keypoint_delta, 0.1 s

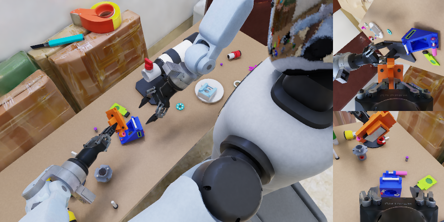R -85 852 493, -65 71 -29, -39 1 92, 73. L -168 760 399, 43 26 87, -70 70 14, 12. Camera 1415, 0 86 51, 100 0 0

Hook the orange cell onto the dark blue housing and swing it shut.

R499506498503503498499501507 L495498499506493498490510502
